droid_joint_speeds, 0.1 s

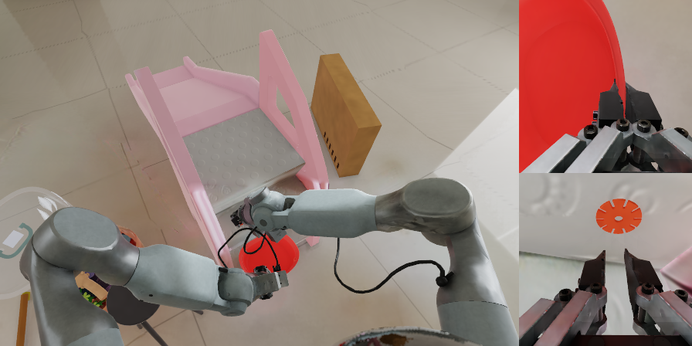R joints 31 79 -86 81 -64 24 -27, 579 129 352, 42 37 -83, -68 73 -2, 15. L joints 146 61 -70 -114 -73 20 -23, 385 5 272, 33 -39 -86, -94 -16 -30, 4. Camera 116 68 1222, 59 -3 -81, -5 -100 0

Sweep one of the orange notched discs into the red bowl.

[-0.14, -0.02, 0.10, -0.04, -0.11, 0.05, -0.03, 0.84, 0.00, 0.00, 0.00, 0.00, 0.00, 0.00, 0.00, 1.00]
